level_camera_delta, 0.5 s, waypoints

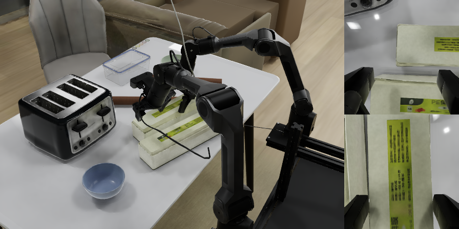R 9 841 1186, -24 95 -20, -59 2 81, 70. L -75 779 1051, -28 90 33, 78 1 62, 71. Camera 939, 0 60 80, 100 0 0

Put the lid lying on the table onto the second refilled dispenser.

R499515500496500506486 L496486503504500503499
